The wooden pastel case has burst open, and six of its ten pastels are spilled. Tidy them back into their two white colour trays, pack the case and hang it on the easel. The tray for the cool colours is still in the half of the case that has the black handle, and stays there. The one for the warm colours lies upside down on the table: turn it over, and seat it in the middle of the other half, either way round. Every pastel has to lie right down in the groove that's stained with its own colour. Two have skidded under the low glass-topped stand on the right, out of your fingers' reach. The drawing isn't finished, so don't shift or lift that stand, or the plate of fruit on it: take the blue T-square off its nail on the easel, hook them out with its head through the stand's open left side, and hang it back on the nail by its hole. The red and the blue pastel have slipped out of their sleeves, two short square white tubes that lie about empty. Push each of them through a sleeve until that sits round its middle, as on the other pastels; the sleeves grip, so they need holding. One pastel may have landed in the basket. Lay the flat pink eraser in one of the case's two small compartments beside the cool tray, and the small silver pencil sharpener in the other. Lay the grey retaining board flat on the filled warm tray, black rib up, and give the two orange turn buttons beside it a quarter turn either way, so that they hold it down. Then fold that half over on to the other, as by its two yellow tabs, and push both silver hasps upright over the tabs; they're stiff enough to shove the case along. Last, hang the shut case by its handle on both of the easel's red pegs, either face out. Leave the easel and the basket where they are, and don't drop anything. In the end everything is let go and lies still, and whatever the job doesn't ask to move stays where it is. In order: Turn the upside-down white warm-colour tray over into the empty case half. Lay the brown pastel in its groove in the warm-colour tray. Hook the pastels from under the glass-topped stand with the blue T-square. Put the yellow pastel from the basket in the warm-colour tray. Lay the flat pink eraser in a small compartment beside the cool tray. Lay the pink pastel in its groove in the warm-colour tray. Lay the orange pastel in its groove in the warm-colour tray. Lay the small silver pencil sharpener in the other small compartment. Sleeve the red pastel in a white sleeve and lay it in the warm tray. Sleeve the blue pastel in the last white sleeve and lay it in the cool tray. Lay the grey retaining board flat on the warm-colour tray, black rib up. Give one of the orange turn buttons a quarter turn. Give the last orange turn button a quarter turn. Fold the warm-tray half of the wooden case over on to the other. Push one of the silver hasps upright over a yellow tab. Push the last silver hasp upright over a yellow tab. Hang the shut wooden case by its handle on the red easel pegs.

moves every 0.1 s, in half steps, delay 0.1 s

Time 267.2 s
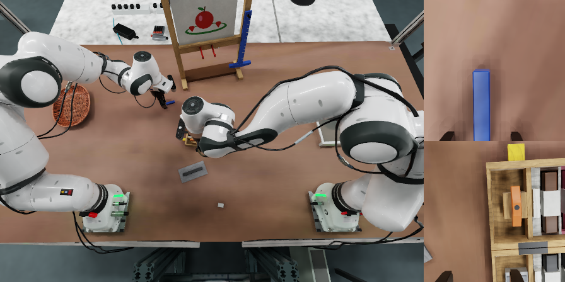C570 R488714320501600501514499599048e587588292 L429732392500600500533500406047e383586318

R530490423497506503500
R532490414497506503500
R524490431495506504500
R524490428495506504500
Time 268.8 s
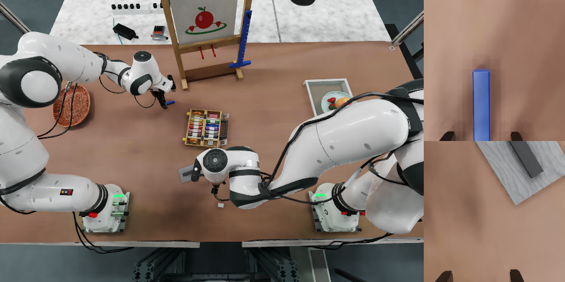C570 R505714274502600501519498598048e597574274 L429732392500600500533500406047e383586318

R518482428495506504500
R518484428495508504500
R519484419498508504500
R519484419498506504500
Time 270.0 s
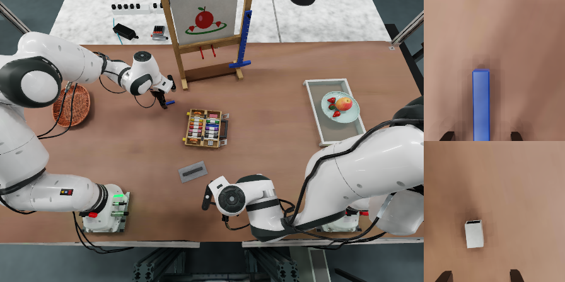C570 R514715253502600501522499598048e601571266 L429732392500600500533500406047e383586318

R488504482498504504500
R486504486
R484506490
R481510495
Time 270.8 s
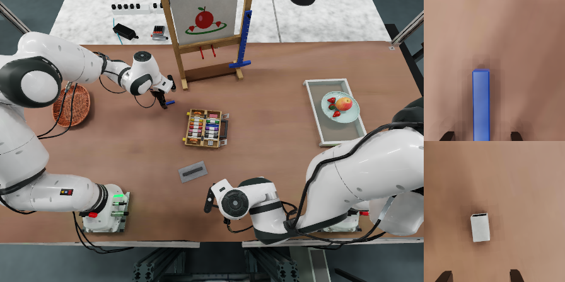C570 R516717251501600501523499597048e600571266 L429732392500600500533500406047e383586318

R476506496
R476506496
R479506497
R482504497
R485502497
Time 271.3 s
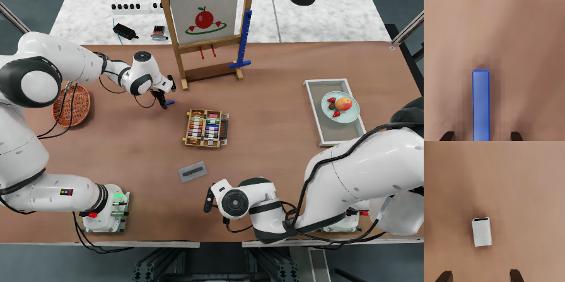C570 R514718250500600500523500597048e599571266 L429732392500600500533500406047e383586318

R489500499
R494498499
hold
R504498502
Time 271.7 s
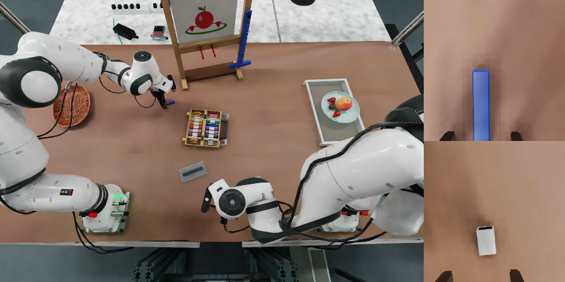C570 R512718250500600500524500597048e598572266 L429732392500600500533500406047e383586318

R506498501
R506498501
R506498501
R506498501
R506498501
R504498502
R504498502
R504498502
R503496500
R493504504500496500500
R482512507500492500500
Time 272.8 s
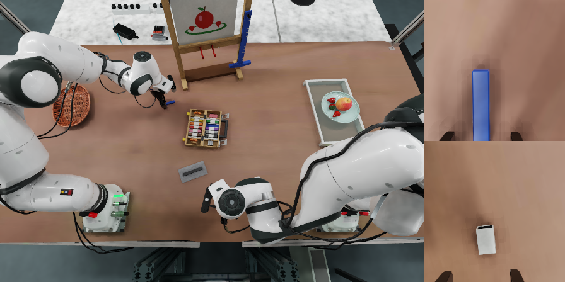C570 R513718250500600500523500597048e598572267 L429732392500600500533500406047e383586318

R472522510500490500500
R465532511497488500500
R467532507496490498500
R471536503496492498500
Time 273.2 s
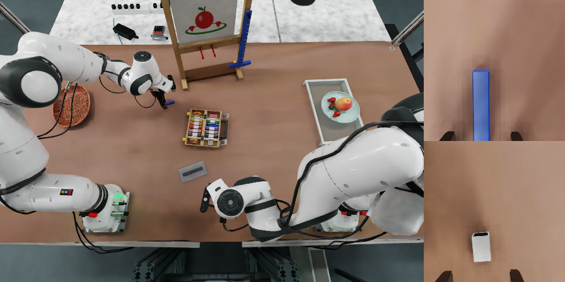C570 R510720252500600501520499598048e595574268 L429732392500600500533500406047e383586318

R474538500497492500500
R480532498497494500500
R482530497496496501500
R483528496
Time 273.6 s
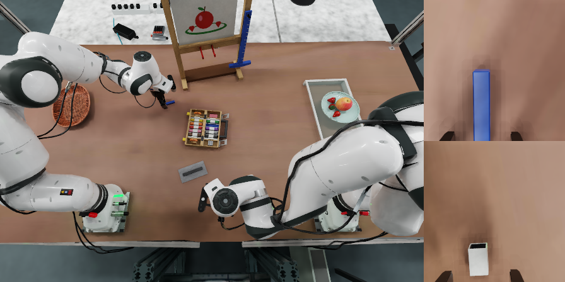C570 R510723252501600501518499598048e592576269 L429732392500600500533500406047e383586318

R482528497
R483526496
R483526496
R483526496
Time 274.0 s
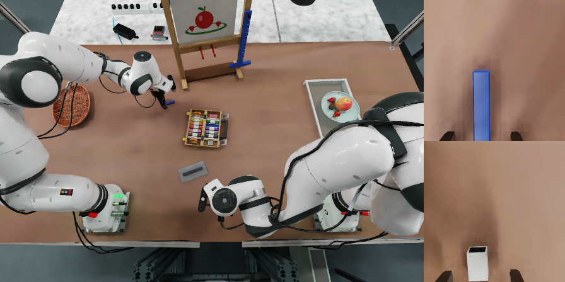C570 R510725253502600501517499598048e591577270 L429732392500600500533500406047e383586318

R483522496
R483518496
R483514496
R483512496
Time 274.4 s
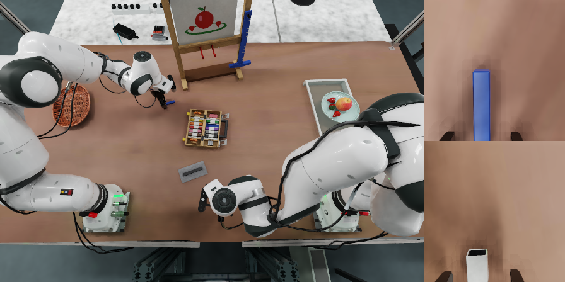C570 R509727252501600500517499599048e589578270 L429732392500600500533500406047e383586318

R487510497
R490508498
R496504498
hold
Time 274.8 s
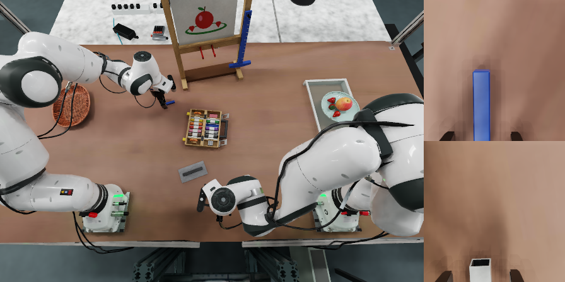C570 R508728252500600499517501599048e588579271 L429732392500600500533500406047e383586318

hold
hold
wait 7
R501498502500498500460 L500500500500500500460
R501498502500498500460 L500500500500500500460
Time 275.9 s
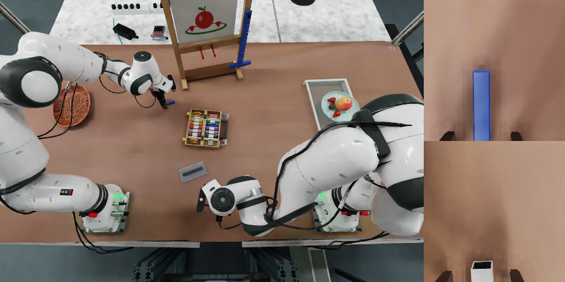C570 R507729252500600499517501599047e588579271 L429732392500600500533500406046e383586318

R501498502500498500460 L500500500500500500460
R501498502500498500469 L500500500500500500473
R501498502500498500483 L500500500500500500488
R501498502500498500483 L500500500500500500488
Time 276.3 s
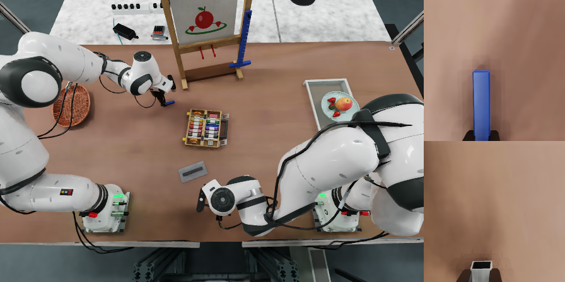C570 R507729252500600499517501599017e588579271 L429732392500600500533500406013e383586318

R501498502500500500483 L500500500500500500488
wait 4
R501484502 L500486500
R501472502 L500472500
R502442506 L500438497
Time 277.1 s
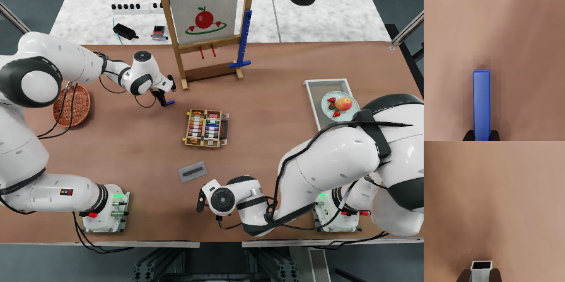C570 R507728252499600500517501599017e589578270 L429731393501600499533499406013e383585317

R505418509 L498404494
R504406530509498495490 L500382466493504501490
R501402551519498495490 L505372437487508500490
R497424565525496495490 L510398411482512500490
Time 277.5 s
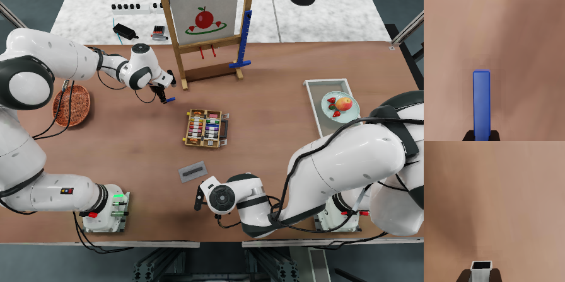C570 R506714258500600506515494599017e595574268 L433717389503600493532493406013e382580312

R489448574530494496490 L510432399479514499490
R484470581530496496490 L509462391477514498490
R486488558523500497490 L501484416483510498490
R483494558523500497490 L501488419483510498490
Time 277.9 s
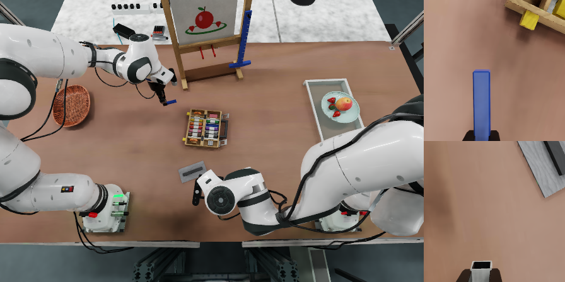C570 R504708269500598520510480597017e599571267 L437710376504598481526481405013e382576306

R480492561525500495490 L502488415480510498490
R476490572529498494490 L506482404477512498490
R476494556523500497490 L499482423484510500490
R473498556523500497490 L500480422486510499490
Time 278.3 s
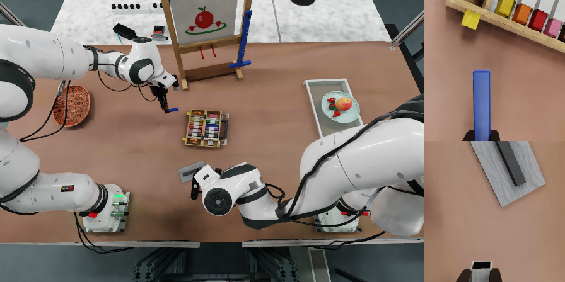C570 R503705279500595532508468595017e599572267 L441710365505595470522469407013e382575305

R473502561526500497490 L501480416484510500490
R470502571529500494490 L502480405480510498490
R472508554522500495490 L497484424487508500490
R469508554520500496490 L497484424486508499490
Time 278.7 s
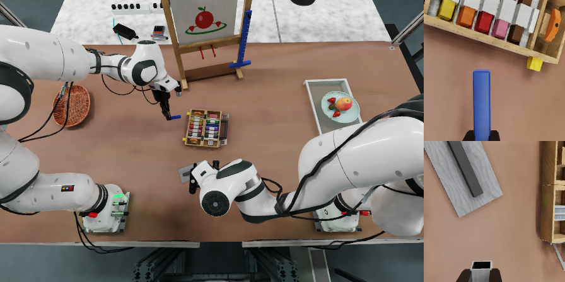C570 R501702289500590544505456590017e598572267 L445708354505591459516459410013e383575304

R469508557523500497490 L498484419484510500490
R468506565526500497490 L500482406480512498490
R473510549522502498490 L497486427487508500490
R473510549520500499490 L499486426487508500490
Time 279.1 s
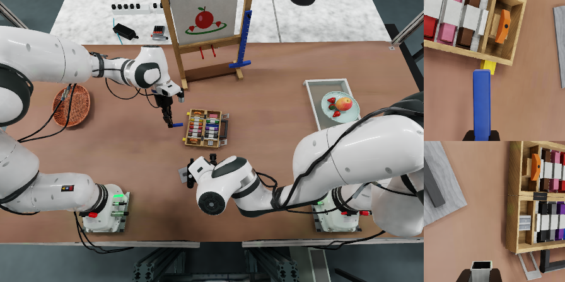C570 R499700299500584554502446584017e596574268 L448706342505586449511449415013e383574303

R472510551522500498490 L499486420484508500490
R474508553522500498490 L499486418483510498490
R468508555523500497490 L501486413482510500490
R462508555526500497490 L503488409480512498490
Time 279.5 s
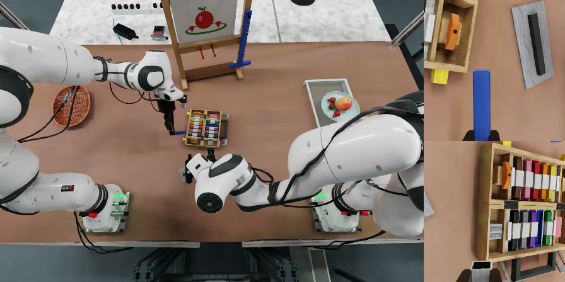C570 R497698307499578562500438578017e593575268 L451703331504580440506440421013e384574302

R465512539522500498490 L500492430487508500490
R459516529514502499490 L505496437487508500490
R455518521510502500490 L508498441486508499490
R460516517507504499490 L506502451487506500490
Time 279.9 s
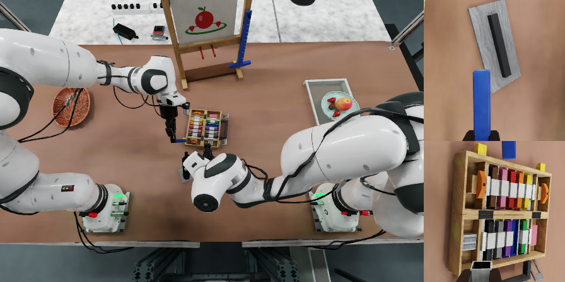C570 R493697312498573569499431573017e590577269 L454701320503574433502433426013e385574302

R456518513506504501490 L514506460490504500490
R458520509 L517508470493504501490
R460520505 L518508478
R465520505 L520506486
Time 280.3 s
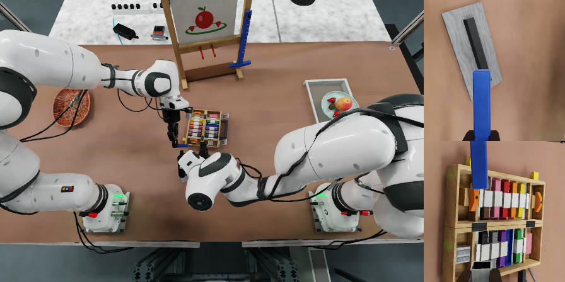C570 R489696314498572569500431572017e588579269 L456701315501571429499429429013e386575303

R471522503 L521504493
R476522502 L520504496
R478522502 L520504496
R481520502 L514506499501496504490
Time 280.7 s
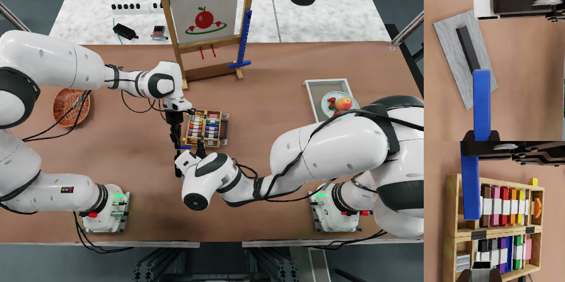C570 R486696314498572570501430572017e586580269 L460700314501570429497429430013e387576304

R484520503 L516506500502496506490
R487520503 L516508500502496506490
R488520502 L514508501501496507490
R488522502 L511508501501496507490
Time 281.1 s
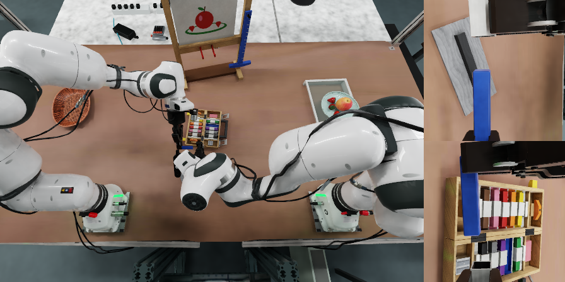C570 R486696314498572570501430572017e585581270 L462700314501570429497429430013e387576305

R488520502 L506510501501496507490
R490516500 L501510502502496506490
R494508502 L497508503502496506490
L497508503502496506490
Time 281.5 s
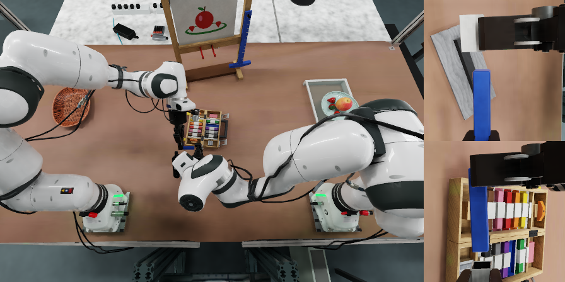C570 R484700314500571570500430571017e583583270 L463700314501570428498428430013e388577305

R501494502 L497508503502498506490
R503492500 L497508503
R504494499 L498508504
R506494498 L497508505
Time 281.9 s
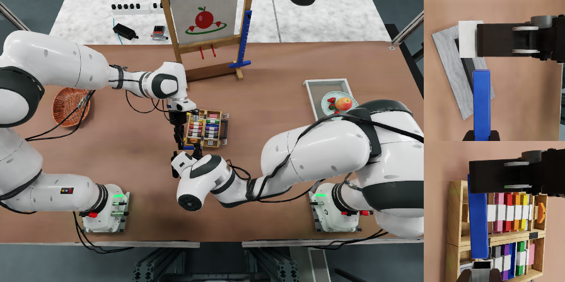C570 R483700314500571570500430571017e582584270 L463701313501570428500428430013e388577305

R506494498 L495506507
R506494498 L495506507
R506494498 L497504505
R506494498 L498502504
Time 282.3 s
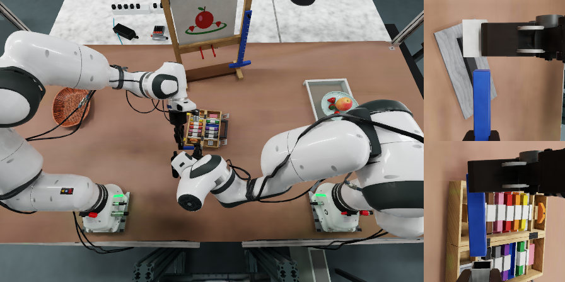C570 R483699314500571570500430571017e582584270 L462701314501570429500429430013e388577306

R506496498
R507496499
R507500499
R507500499
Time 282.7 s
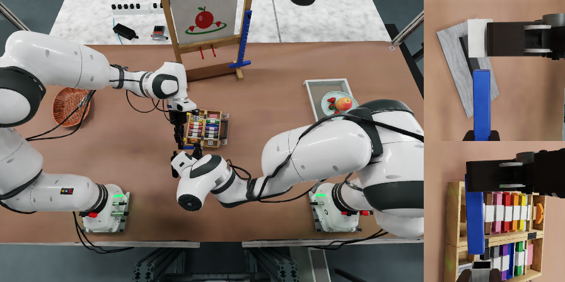C570 R484699314499571571500429571017e583583270 L462701314500571429500429429013e388577306

R506502498
hold
hold
hold
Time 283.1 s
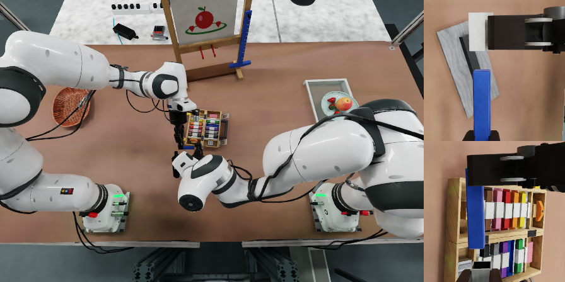C570 R484699314500571571499429571017e583583269 L462701314500571429500429429013e388577306

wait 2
R494502499
R492504496
R489504496
R486506496
R486506496
R483506498
R483506498
R480506498
R480506498
R480506498
R482506500
R482508500
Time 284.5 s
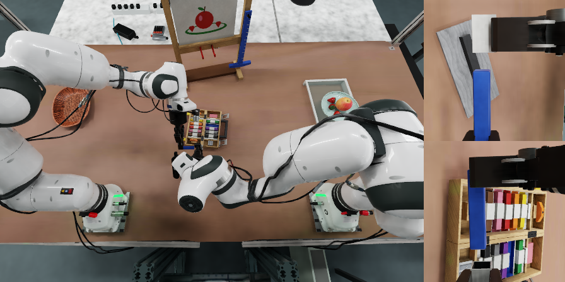C570 R484698314499571571500429571017e583583269 L462701314500571429500429429013e388577306

R484508500
R487512500
R493512501
R497508500
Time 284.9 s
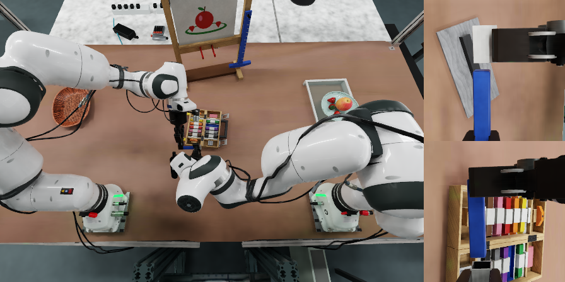C570 R482699314499571570500430571017e582584269 L462701314500571429500429429013e388577306

hold
hold
R503496500
R503496500
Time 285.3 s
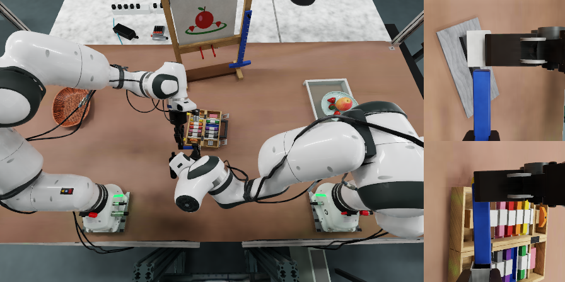C570 R481700314499571570500430571017e581585270 L462701314500571429500429429013e388577306

R504496499
R504496499
R504496499
R504496499
R504496499
R504496499
R504496499
R504496499
R504494499
R504494499
R504496499
R504498499
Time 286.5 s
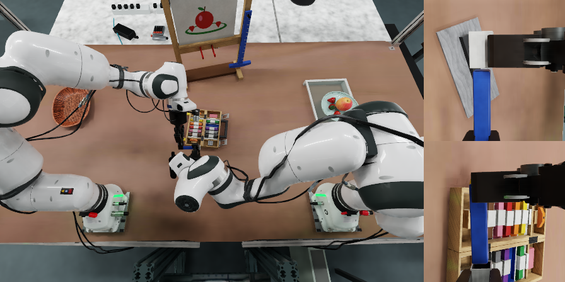C570 R481699314499571571500429571017e581585270 L462701314500571429500429429013e388577306

R502502499
hold
R499502498
R496502498
R494502499
R492502499
R490502500
R487502500
R487502500
R487502500
R487502500
R488504502
R488504502
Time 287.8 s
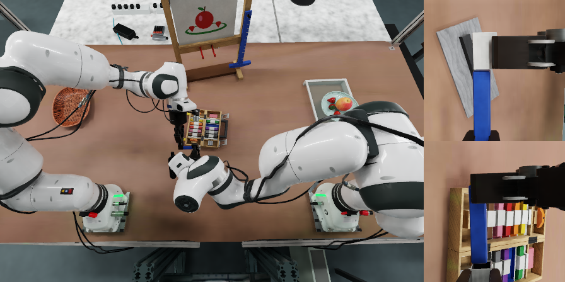C570 R481698313499571570500430571017e581585269 L462701314500571429500429429013e388577306

R491506502
R493508501
R493510501
R493508501
